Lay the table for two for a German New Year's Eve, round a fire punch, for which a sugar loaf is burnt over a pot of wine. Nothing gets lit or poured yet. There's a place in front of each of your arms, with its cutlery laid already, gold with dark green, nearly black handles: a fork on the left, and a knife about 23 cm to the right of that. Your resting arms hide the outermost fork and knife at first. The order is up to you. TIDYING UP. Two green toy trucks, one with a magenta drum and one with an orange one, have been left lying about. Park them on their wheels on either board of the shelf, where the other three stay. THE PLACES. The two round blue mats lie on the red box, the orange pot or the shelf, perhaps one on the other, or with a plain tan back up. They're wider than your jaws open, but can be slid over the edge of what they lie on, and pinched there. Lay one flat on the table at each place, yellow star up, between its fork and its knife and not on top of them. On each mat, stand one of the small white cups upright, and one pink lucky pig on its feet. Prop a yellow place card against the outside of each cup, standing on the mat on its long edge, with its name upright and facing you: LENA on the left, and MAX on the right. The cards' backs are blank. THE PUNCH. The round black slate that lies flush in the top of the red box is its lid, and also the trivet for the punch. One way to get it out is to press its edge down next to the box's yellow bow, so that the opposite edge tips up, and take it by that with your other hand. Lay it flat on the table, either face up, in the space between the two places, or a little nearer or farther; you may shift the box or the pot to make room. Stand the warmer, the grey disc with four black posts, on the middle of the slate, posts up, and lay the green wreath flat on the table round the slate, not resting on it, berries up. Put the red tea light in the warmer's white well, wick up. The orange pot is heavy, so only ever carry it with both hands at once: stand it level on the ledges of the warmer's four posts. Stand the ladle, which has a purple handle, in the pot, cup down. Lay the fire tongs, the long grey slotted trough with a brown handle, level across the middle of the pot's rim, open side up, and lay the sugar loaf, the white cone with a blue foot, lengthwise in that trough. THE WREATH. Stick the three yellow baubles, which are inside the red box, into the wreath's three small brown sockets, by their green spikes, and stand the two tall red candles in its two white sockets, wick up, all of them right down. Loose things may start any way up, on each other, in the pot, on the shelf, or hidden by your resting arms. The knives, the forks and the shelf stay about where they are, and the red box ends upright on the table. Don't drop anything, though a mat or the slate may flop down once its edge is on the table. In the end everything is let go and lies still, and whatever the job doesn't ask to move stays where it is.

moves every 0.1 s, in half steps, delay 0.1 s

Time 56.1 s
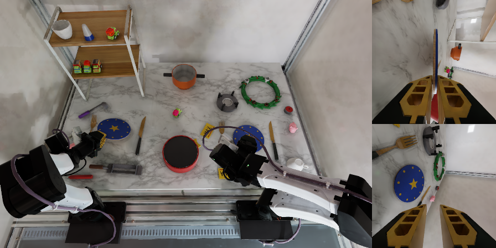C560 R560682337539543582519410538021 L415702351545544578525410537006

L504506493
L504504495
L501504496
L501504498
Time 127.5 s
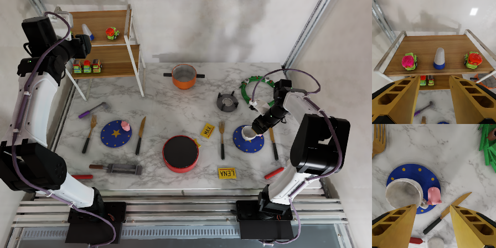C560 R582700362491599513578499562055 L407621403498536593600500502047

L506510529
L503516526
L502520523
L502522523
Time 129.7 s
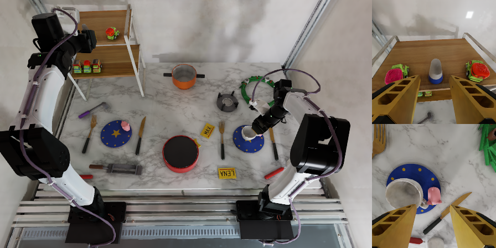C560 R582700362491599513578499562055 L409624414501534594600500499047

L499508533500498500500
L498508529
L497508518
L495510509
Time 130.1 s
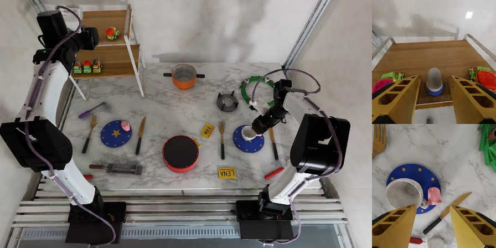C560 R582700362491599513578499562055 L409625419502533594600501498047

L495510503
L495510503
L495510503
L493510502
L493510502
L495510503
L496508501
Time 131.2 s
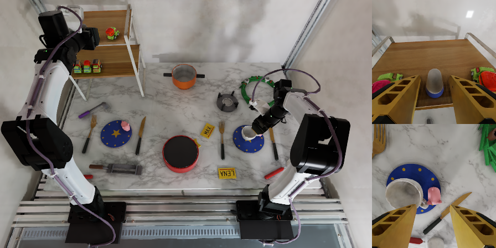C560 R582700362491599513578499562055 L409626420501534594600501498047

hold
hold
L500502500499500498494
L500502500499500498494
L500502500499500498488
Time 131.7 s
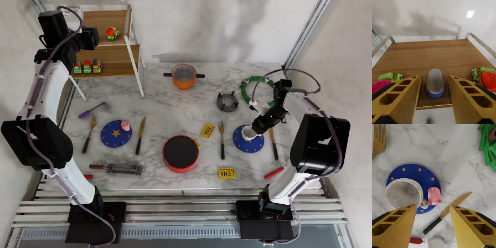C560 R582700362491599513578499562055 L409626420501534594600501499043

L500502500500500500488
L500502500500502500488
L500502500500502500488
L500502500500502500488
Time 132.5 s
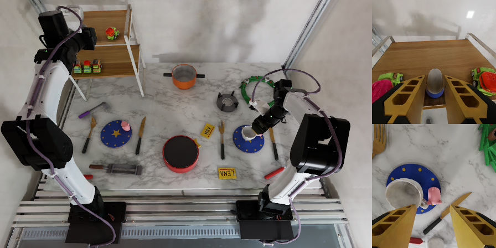C560 R582700362491599513578499562055 L409626420501534594600500499027

L500504500498500499504
L500490500
L500478500
L501478498
L502482494
L502492492
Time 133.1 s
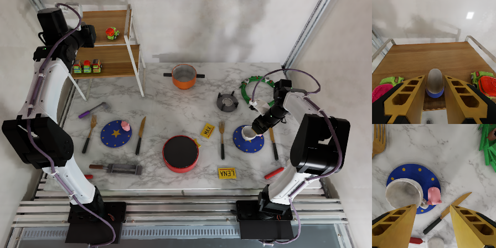C560 R582700362491599513578499562055 L409624421501533594600500499027

L500496492
L500494494
L500492494
L500492494
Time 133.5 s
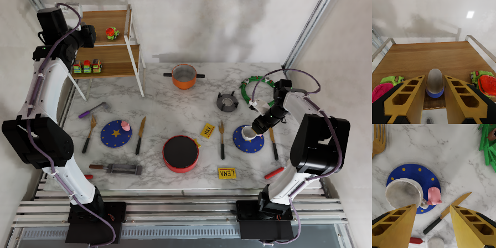C560 R582700362491599513578499562055 L409624420501534594600500499027

L501494496
L501498498
L501496498
L499496498
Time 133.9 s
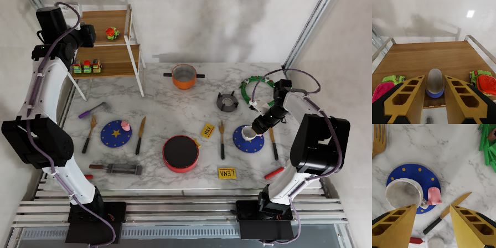C560 R582700362491599513578499562055 L409624420501535594600500499027

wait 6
L502474480504500501500
L505452460
L506464443
L507474433500500500500
L506482421
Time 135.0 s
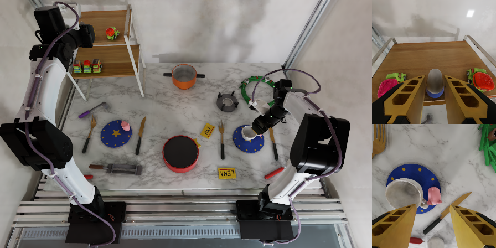C560 R582700362491599513578499562055 L409622416501535594600500499027

L506494421
L512512414493504504500
L516518409490506506500
L523548396473516515500
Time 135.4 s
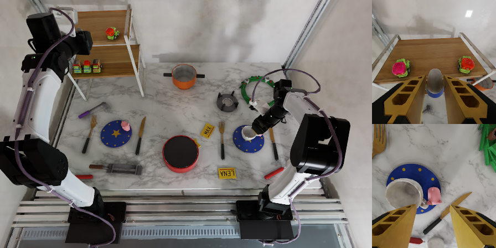C560 R582700362491599513578499562055 L411620405501536593600500499027

L530580386457524525500
L539612376442536537500
L546638368431542545500
L548652360426550550500
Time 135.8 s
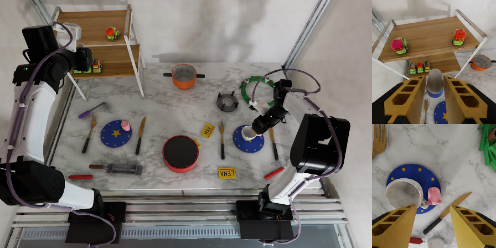C560 R582700362491599513578499562055 L413628390504551586599509490027

L550656354423554553500
L541654349425556560500
L533650347426558564500
L527646346429562567500
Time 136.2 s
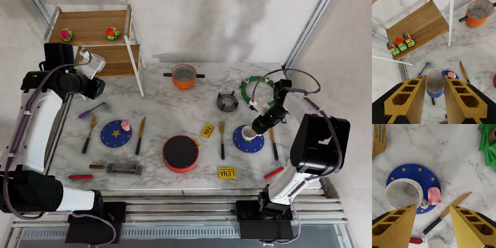C560 R582700362491599513578499562055 L422648372507578562589523460027

L521642346430564570500
L517638347432566570500
L512634348434568573500
L510628349436570573500
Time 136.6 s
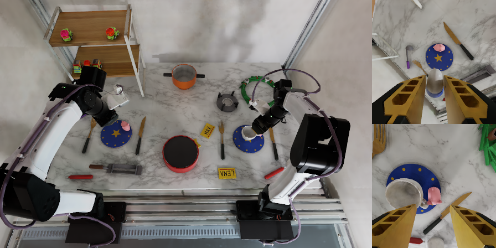C560 R582700362491599513578499562055 L431672350494595530558528423027

L505624350437572574500
L500620354439572574500
L497620358439572576500
L485606384448558566500
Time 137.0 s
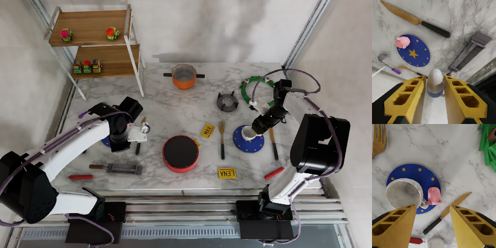C560 R582700362491599513578499562055 L439689333475596515521520404027

L476588408457544554500
L466560443473524538500
L465546463484514527500
L468528472488510520500
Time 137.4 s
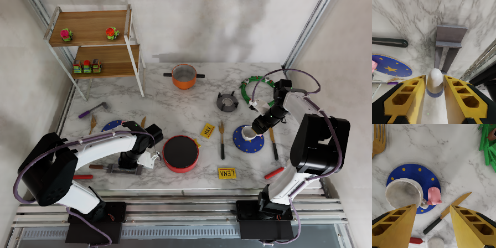C560 R582700362491599513578499562055 L441703321458591505497505400027

L468516474489508518500
L468508474489506518500
L466506474488506520500
L465506471486506519500
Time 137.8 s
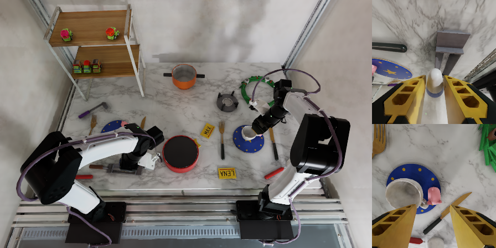C560 R582700362491599513578499562055 L441705322459591507497506400027

L465506471486506521500
L468502472487506517500
L475498478490504514500
L480494482491504510500
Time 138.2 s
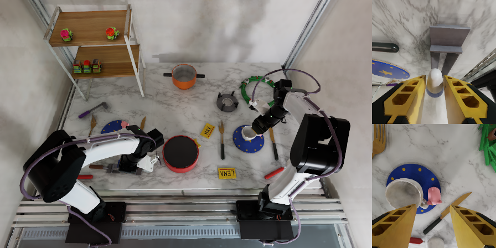C560 R582700362491599513578499562055 L439707320454589505495503400027

L485494487492502506500
L492496491495502505500
L495498495
hold
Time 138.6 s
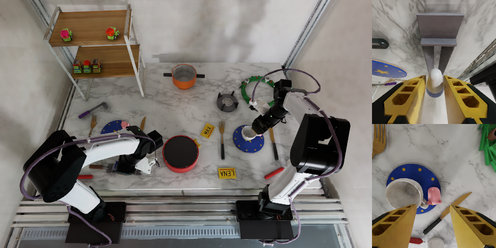C560 R582700362491599513578499562055 L437706318451587503494500400027

hold
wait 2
L502512501
L502522501501500502500
L502524501
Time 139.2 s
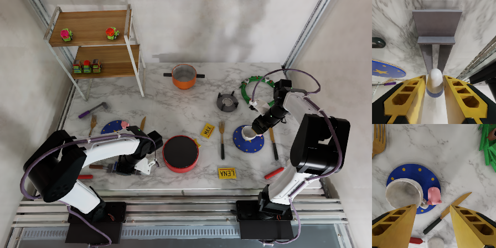C560 R582700362491599513578499562055 L436706318450587502493498400027

L507520506
L511514513508498494500
L514510516509498492500
L515510515509498492500
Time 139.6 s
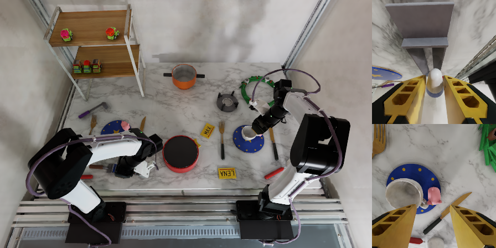C560 R582700362491599513578499562055 L435708316447585500492496400027

L513510514508498494500
L513508514508498494500
L511508512508498494500
L508504509505498495500
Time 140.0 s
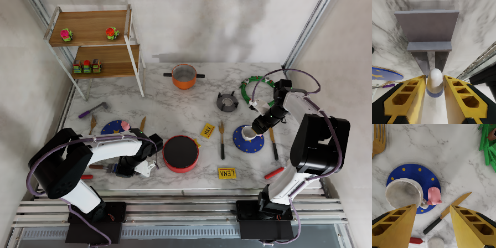C560 R582700362491599513578499562055 L436709317449586502492497400027

L505502505
hold
hold
hold
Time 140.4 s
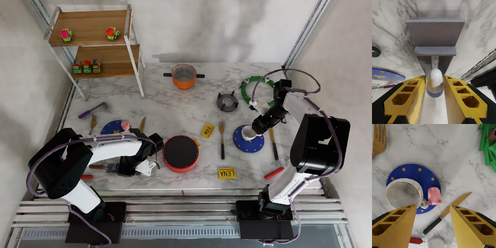C560 R582700362491599513578499562055 L436709318450587503492499400027

hold
R505478495501498498533 L498498499500498500529
R510458488501498496533 L496498499499498502529
R538454461494496486518 L502474499500498500518
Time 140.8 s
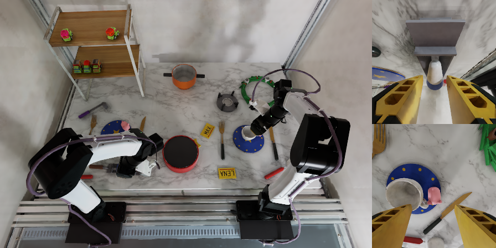C560 R582700361491599511578500562088 L436709318450587503493499400055

R569448441491494473500 L507450498
R597462407480488461500 L509436498
R610480377469482454500 L511428497
R612504353455478454500 L507440491
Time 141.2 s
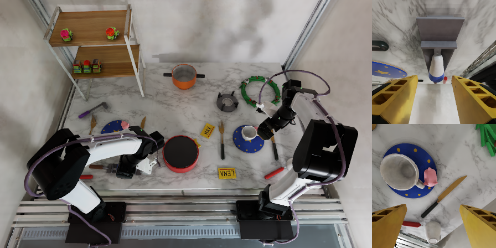C560 R591695354500600508577495563088 L438705319450587504493500400055

R612514341446474456500 L503452488
R599516364450474463500 L499466487
R585516385459476470500 L500472492
R558516421471480479500 L502476492
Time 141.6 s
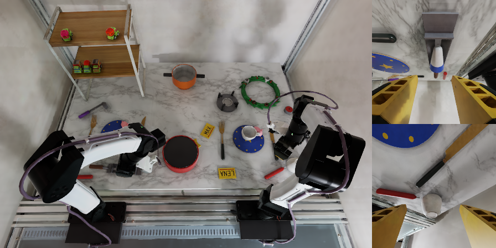C560 R607700333518597486572497569088 L438701319449586503493500400055

R539518451483486487500 L504478495
R526508480495488488500 L504478495
R519502493499492489500 L504480495
R514496496500494492500 L504482495
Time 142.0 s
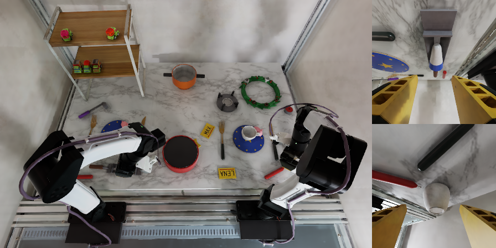C560 R611703325522595477568502573088 L438700318449586503493500400055

R511494497500496492500 L504488495
R510494494498496491500 L502496494
R510492494498496493500 L501500496
R508492494500498494500
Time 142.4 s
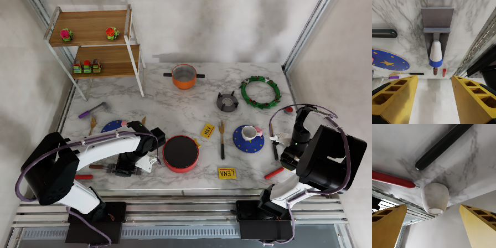C560 R612703325523595478567501574088 L438698318449586503493500400055

R505492497
R505496497
R502498499
hold
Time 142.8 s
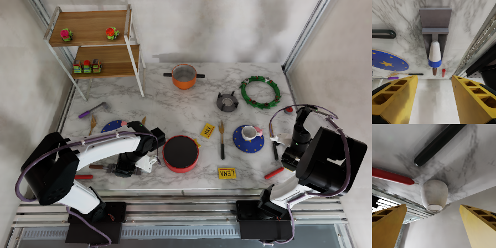C560 R613702324526594478567499575088 L438698318450586502493499400055

hold
hold
R504518499
R511536499
R513546498
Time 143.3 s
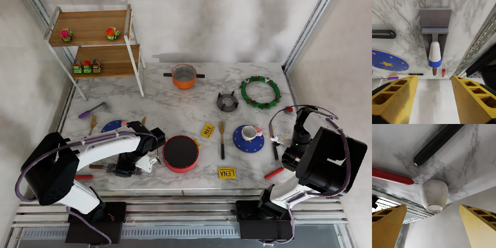C560 R613703324526594478567499574088 L438698318450586502494499400055

R513550499
R513548499
R511546499
R511540499
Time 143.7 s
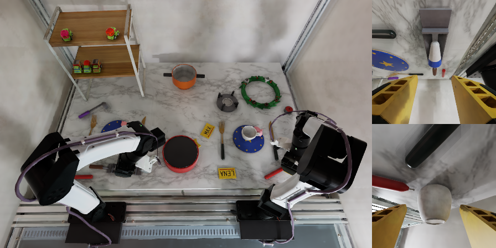C560 R615709322526594478567499574088 L438698318450586502494499400055

R507536498
R504526501
R501518502
R501514502
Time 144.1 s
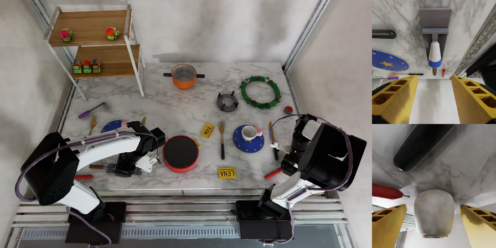C560 R616713322527594479567498574088 L438698318450586502494499400055

R500512500
R499512498495500503500
R499510498
R500504500
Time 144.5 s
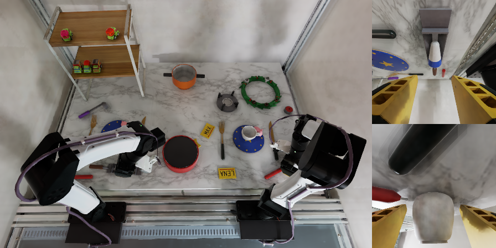C560 R616714322526594478567499574088 L438698318450586502494499400055

hold
hold
hold
R501498502500500500494
R501500502500500500494
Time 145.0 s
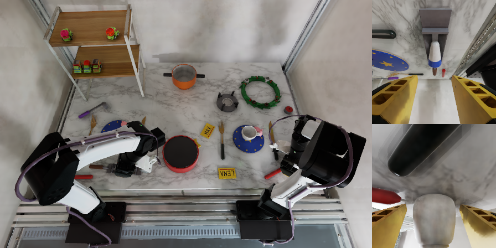C560 R616714322526594478567499574087 L438698318450586502494499400055

R501498502500500500488
R499498502500500500488
R499498502500500500488
R499498502500500500488
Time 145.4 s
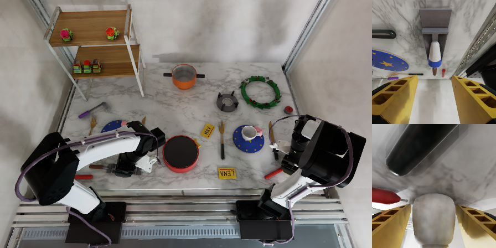C560 R616714322526594477567499574072 L438698318450586502494499400055

R499500502500500500488
R499500502499500502488
R499498502500500500488
R499498502500500500494
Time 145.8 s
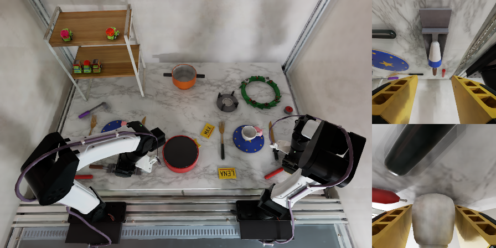C560 R617714322526594477567499574061 L438698318450586502494499400055

R498500499499500502494
R498500499499500502494
R497498497499500502504
R498472499
R498444501502500501500
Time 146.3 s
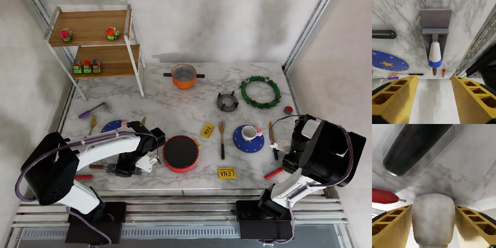C560 R617714322526594477567500574061 L438698318450586502494499400055

R498450499
R495464495
R491482489
R493488490
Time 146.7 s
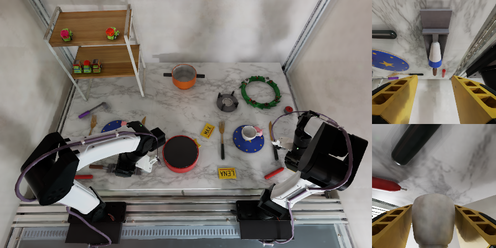C560 R617709323527594478567498574061 L439698318450586503494499400055

R494488492
R493490494
R495490495
R495490495
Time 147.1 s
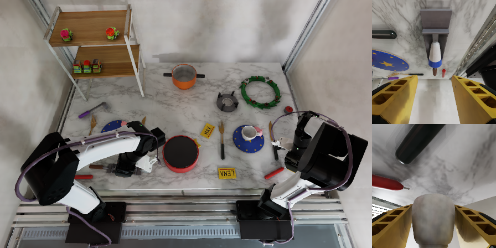C560 R617709323526594477567499574061 L439698318450586503494499400055

R497494497
R497498497
R497502497
R497502497
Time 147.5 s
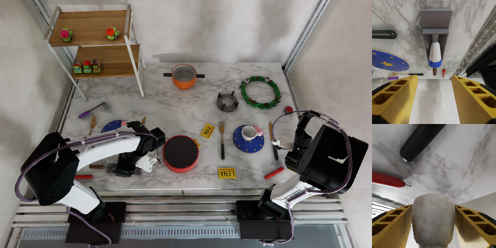C560 R617708322526594478567498574061 L439698318450586503494499400055

hold
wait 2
R467494507515492504500 L519490507512480479521
R435484517531486507500 L537478515523458455521
R411470520545482511500 L553462517529438433512
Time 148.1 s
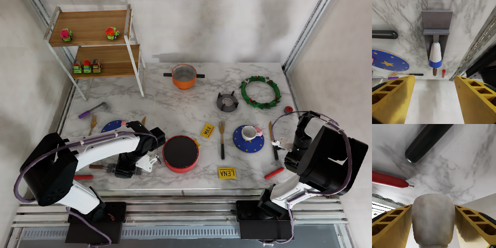C560 R614707321525595480566498575061 L439697318453588503496502400070

R404462531552482515500 L560452517530426423500
R387454530558478523500 L567450513523422419500
R365450528562472530500 L572452510518422416500
R342442524566462538500 L577450514511422410500
